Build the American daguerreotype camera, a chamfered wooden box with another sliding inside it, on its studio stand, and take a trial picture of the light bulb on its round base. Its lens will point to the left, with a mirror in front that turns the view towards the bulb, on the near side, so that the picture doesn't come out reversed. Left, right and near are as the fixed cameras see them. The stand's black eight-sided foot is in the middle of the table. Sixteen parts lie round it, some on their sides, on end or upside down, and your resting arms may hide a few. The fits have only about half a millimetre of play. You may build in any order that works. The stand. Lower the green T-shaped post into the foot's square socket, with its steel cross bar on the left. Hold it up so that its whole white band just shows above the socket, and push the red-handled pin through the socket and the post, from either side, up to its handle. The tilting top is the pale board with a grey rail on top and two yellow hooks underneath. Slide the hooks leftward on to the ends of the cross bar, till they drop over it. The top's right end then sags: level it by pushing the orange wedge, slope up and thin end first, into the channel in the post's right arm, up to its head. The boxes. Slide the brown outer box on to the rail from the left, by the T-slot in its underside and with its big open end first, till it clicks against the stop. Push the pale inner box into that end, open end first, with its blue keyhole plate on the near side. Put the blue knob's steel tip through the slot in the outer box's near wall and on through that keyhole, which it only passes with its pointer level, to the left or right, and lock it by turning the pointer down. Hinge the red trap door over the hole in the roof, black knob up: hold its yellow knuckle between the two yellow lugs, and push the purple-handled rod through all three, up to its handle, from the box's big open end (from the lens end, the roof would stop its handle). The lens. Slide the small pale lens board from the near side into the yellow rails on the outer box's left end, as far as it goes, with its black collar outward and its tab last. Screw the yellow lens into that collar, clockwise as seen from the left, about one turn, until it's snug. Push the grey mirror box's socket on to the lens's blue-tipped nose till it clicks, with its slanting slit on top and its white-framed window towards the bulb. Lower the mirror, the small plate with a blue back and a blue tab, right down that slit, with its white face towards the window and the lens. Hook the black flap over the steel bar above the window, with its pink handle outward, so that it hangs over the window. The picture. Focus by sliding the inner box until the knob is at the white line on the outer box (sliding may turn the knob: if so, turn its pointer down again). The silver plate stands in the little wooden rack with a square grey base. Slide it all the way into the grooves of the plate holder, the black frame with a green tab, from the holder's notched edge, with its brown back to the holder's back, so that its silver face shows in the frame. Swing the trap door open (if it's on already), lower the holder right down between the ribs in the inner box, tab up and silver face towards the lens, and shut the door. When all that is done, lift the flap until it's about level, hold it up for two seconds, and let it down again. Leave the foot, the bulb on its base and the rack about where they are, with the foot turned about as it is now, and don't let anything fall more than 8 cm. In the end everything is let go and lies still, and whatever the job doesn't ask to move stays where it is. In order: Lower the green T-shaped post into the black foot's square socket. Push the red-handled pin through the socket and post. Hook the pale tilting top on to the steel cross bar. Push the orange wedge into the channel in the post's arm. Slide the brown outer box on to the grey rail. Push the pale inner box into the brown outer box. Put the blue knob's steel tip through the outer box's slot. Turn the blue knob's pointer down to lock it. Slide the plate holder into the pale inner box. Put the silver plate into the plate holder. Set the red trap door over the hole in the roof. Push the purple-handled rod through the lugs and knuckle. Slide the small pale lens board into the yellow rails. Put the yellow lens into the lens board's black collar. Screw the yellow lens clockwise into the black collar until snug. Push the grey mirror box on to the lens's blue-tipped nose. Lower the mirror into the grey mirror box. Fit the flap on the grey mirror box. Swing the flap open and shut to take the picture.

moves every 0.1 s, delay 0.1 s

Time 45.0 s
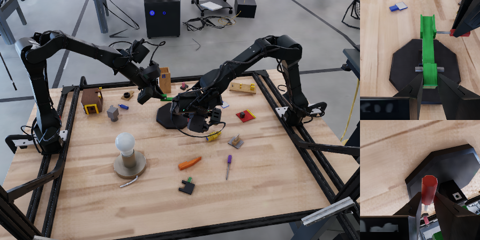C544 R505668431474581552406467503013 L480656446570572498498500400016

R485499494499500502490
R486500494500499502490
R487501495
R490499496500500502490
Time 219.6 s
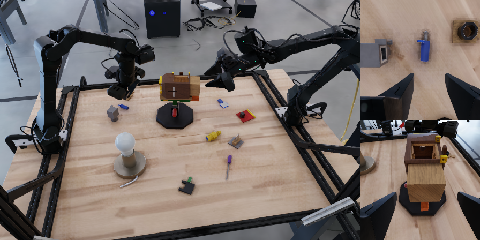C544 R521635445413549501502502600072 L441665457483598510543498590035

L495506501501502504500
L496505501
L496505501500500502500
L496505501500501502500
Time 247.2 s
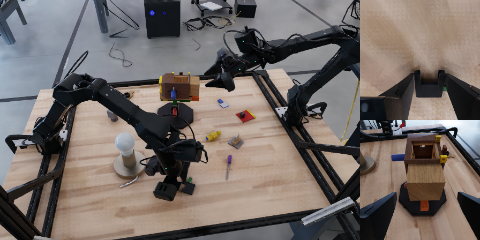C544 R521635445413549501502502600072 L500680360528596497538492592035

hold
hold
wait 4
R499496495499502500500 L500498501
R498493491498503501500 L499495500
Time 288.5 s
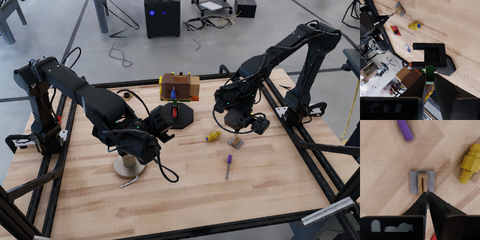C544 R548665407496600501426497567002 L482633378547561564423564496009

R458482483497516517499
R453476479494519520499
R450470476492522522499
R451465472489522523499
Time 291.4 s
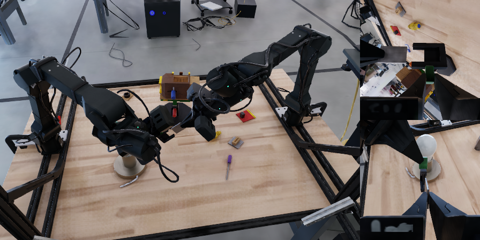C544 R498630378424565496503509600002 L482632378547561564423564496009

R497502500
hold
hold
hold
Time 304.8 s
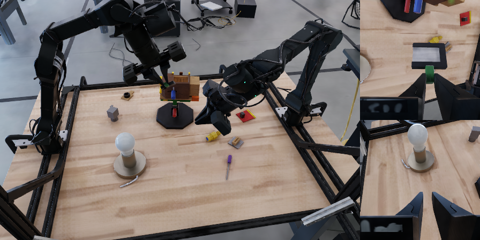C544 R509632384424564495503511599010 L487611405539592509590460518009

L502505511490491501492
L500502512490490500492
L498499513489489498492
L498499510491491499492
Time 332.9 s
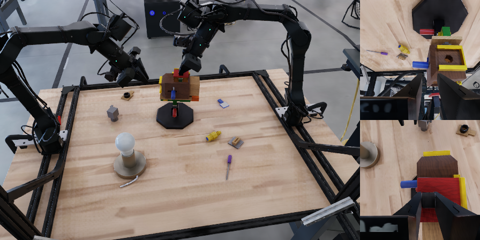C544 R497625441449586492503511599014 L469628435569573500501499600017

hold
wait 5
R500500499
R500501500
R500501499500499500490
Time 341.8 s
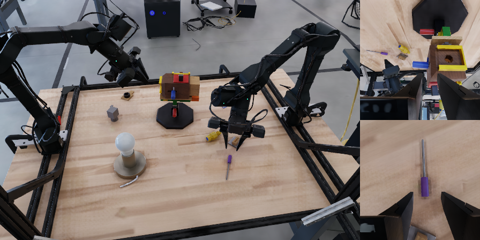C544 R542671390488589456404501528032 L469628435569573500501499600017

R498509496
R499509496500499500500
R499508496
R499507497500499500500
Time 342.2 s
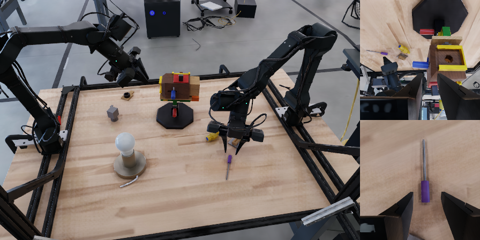C544 R542674388489589455404501526032 L469628435569573500501499600017

R500506498
R500505498
R500504497
R500505498
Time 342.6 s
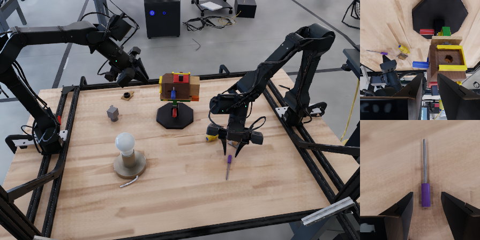C544 R542676387489589455403501525032 L469628435569573500501499600017

R499505498
R499505498
R500506498
R500505498500499500500
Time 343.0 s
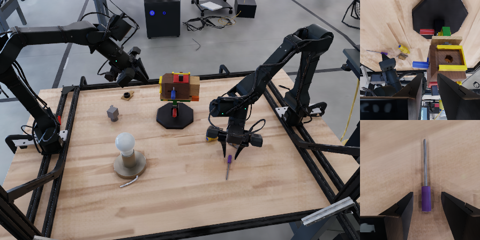C544 R541678386489589455403501526032 L469628435569573500501499600017

R500504498
R499504498
R499505498
R499504498
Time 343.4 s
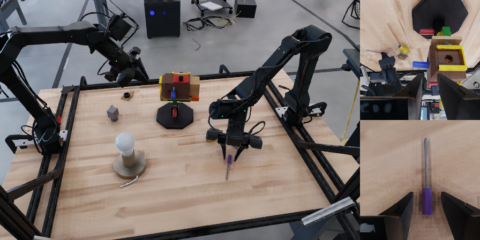C544 R541680385489589455403501525032 L469628435569573500501499600017

R499504498
R500503499
R500503500501500499468
R500502500501500499468
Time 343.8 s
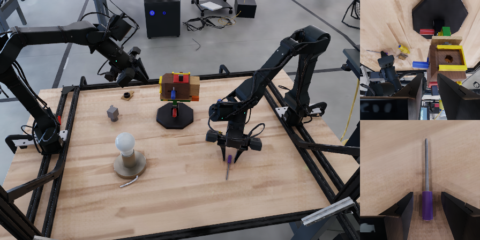C544 R541681385490589455403501525020 L469628435569573500501499600017

R499501499500500500480
R500501499500500500490
R500501500500500500490
R501500500500500500490
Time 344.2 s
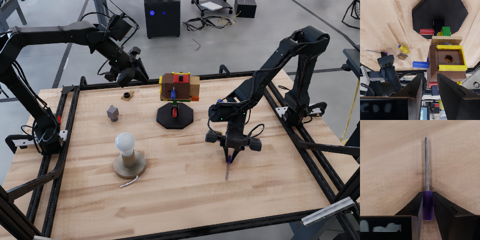C544 R541681385490589456403501525011 L469628435569573500501499600017

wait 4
R500498501 L505498501
R500494500 L511495503499500500500
R499494500 L511497503
R499493500 L510497503
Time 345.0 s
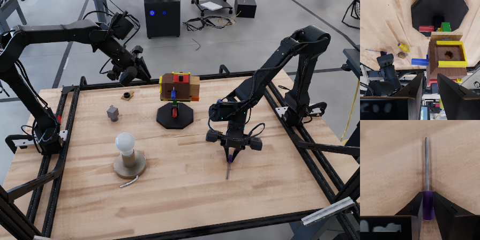C544 R541680385490589456403501525011 L472627436569573499501500600017

R499493500 L512497504499500500500
R499492500 L514495504
R499492500 L514496504498500499500
R499493500 L513496504
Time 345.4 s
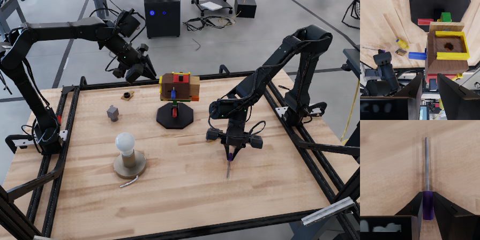C544 R541677385490589456403502525011 L477626437569573498502501600017

R499493500 L513496504
R499495499 L509497503
R499497500 L508498502499500500510
R498497500 L508498502499500501510
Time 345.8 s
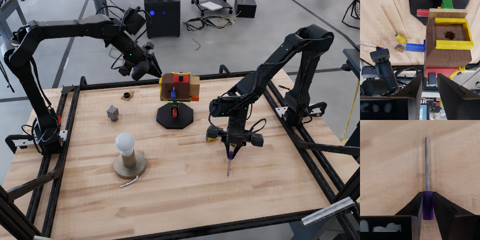C544 R541676385490589456403502525011 L481625439569572497502502600018

R499497500 L509498503499500500507
R499497500 L509497502
R499497500 L508498503
R499498499 L507498502
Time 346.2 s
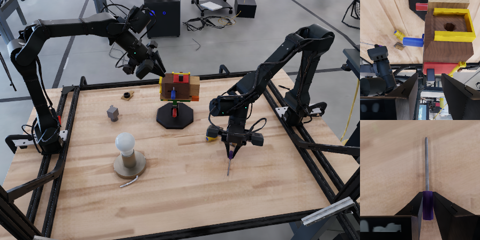C544 R541675385490589456403502525011 L485624440569572497502503600026

R499498499 L506498502
R499497500 L506498502499499500500
L505498502
L505499501
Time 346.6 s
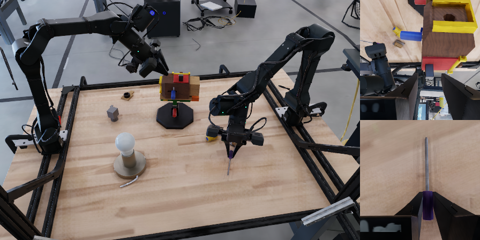C544 R541674385490589456403502525011 L487623440569572496501504600026

R499498499 L505500501
R499498499 L505498501
L502499501
L502499501499500500500
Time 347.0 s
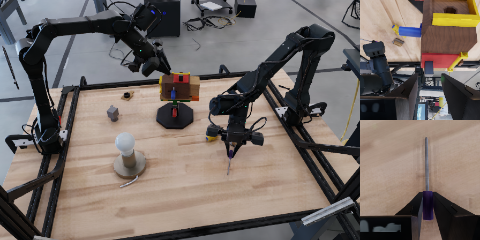C544 R541674385490589456403501525011 L489622441569572496501504600026

L504500501
L505500501
L504499501
L504499501
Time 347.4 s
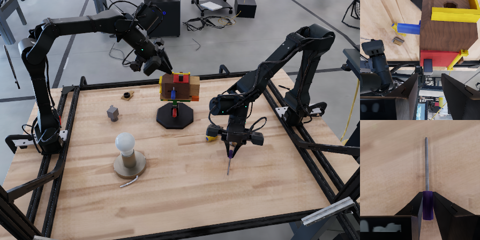C544 R541674385490589456403501525011 L490622441569572496502505600026

L505498501
L504499502
L502500501
hold
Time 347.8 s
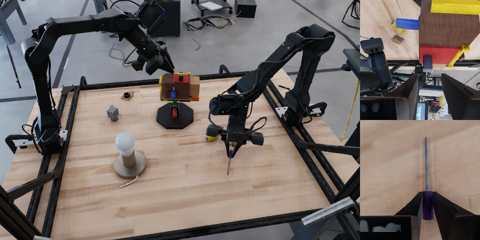C544 R541674385490589456403501525011 L492622441569572495502505600026

hold
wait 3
L503503500
L507508500
L510511499499500500500
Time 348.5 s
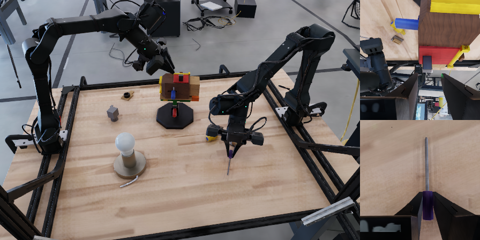C544 R541674385490589456403501525011 L493623442569572496501505600026

L511512499
L510510499
L507508500
L505505499
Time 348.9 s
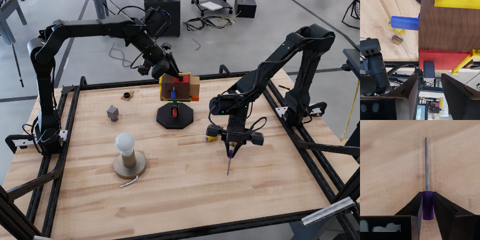C544 R541674385490589456403501525011 L497626441569572495502505600026

L505505500
L504505499
L503505499
L503504499
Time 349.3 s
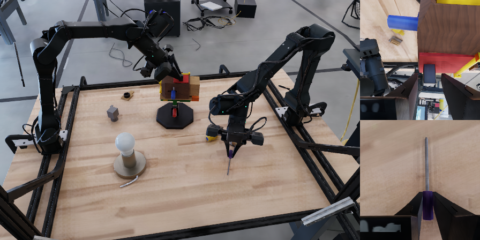C544 R541674385490589456403501525011 L498628441569572495501505600026

L503504500
L502503499499500501473
L503503500499500500473
L502502500500500500485
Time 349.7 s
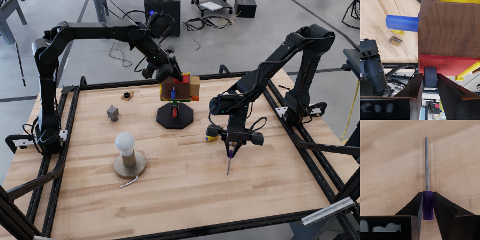C544 R541674385490589456403501525011 L499629441569572495501506600013

L501502499500501500487
L500502500499500500487
L500501500500500500487
hold
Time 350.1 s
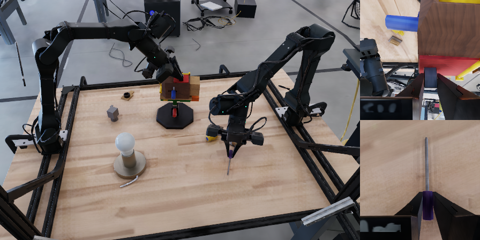C544 R541674385490589456403501525011 L500629441569572495501506600013

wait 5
R500494504499502500490 L500500500499500501490
R499489506499503500490 L500499500498500501490
R500487507499504499490 L501497500498500500490
R500488507499504499490 L501497501
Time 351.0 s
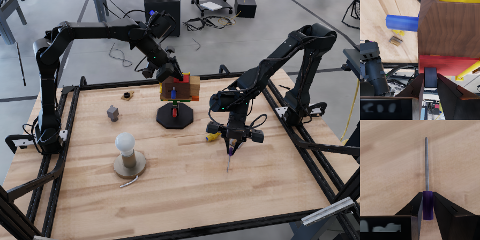C544 R541671386489589455404502528011 L500629441569572494501507600014

R499487508499504499490 L501498500499500500490
R498488509499504499490 L501497500
R498487508498505500490 L500497500499500500490
R500487508498505500490 L500497500
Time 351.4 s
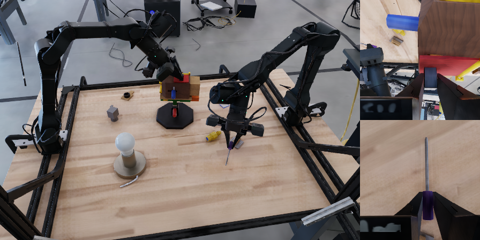C544 R540666389487588455406503533011 L500629441568573493501509600014

R500488508499504499490 L501497500499500499490
R499488508499504499490 L501496500
R499487508498505499490 L501497500
R499487508498505500490 L500498500
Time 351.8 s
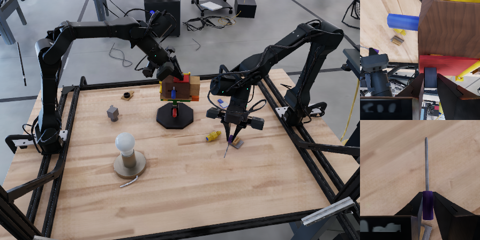C544 R540661392485587454408505539011 L500629441568573492501510600014

R499488509498505499490 L500498499
R499489510498505499490 L500497500
R499488510498505500490
R499488509499505500490 L500497499
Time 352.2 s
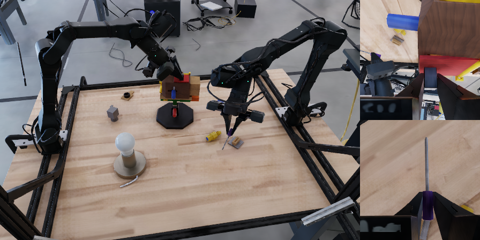C544 R540656396482586453411507546011 L500629441568573492501510600014

R499488509499505499490 L501497500
R499488510498506499490 L500497499
R499489510498506499490 L500497500
R498490510498506499490 L500498499
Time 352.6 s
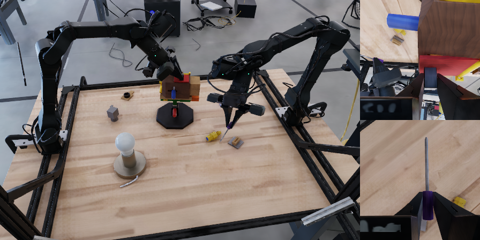C544 R539651400479585452415509552011 L500629441568573492501510600014

R498489511498506499490 L500497500
R498489511498506499490
R500489510498506499490 L501497499
R499491508499504500490 L500497500
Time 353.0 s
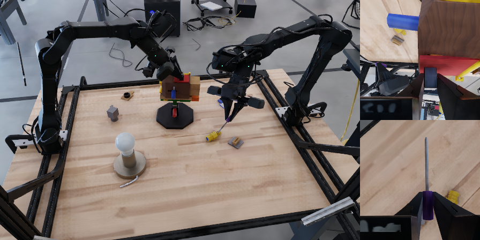C544 R539648404477585452419511558011 L500629441568573492501510600014

R498492509499505500490 L500497500
R498491510498506500490 L500498500
R499491511498507499490
R499490511498506499490
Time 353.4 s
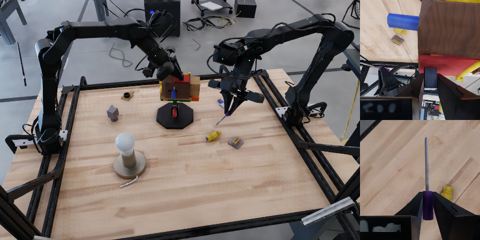C544 R538644408473584452425513565011 L500629441568573492501510600014

R499489511498506499490 L500498500
R499490511498506499490 L500497500
R499492511498506499490
R498492512498507499490
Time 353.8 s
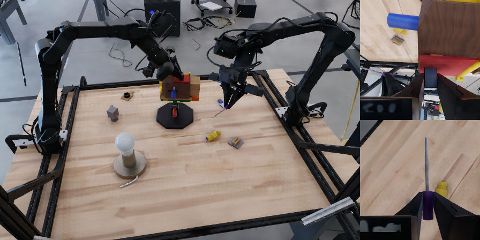C544 R537640412471583452430516570011 L500629441568573492501510600014

R498491513498507499490
R499491512498507499490
R499492513498507499490
R499494509498505500490
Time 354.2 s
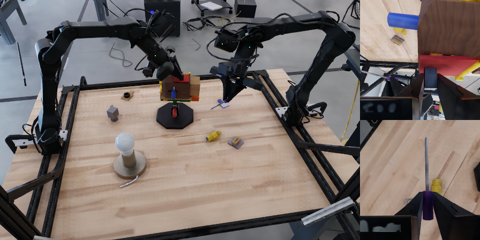C544 R537637417468582453437518575011 L500629441569572492501510600014

R499494510498505500490
R499493511498506499490
R498493514498508499490
R498493513498508499490
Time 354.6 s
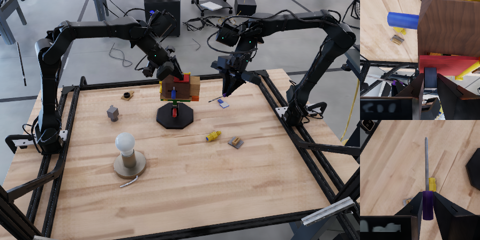C544 R536634421464581454445521580011 L500629441569572492501510600014

R499493513498507499490
R498494514497508499490
R498495514497508499490
R498495514497508499490
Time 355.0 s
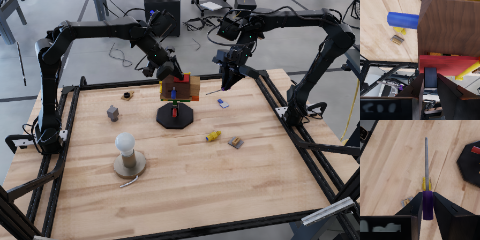C544 R536632426461580455453524585011 L500629441569572492501510600014

R498494514498508499490
R499495513498507499490
R499497513498507499490
R498498514498508499490
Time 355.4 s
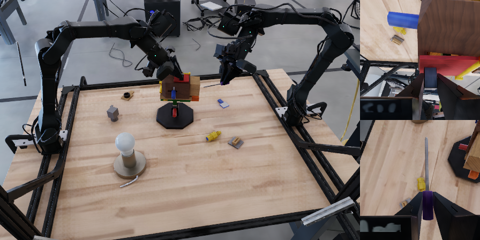C544 R535630431457579457462527588011 L500629441569572492501510600014

R498498515497508499490
R498498515497508499490
R498498512498506499490
R498500512498507498490
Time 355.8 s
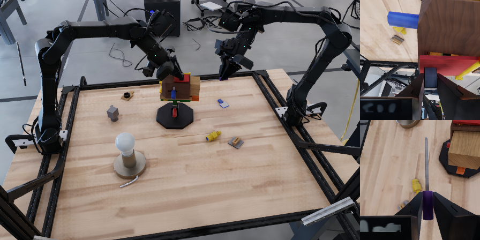C544 R534629437454578459472531591011 L500629441569572492501510600014

R498500514497508499490
R499501515497509499490
R498501515498508499490
R498501512498506499490
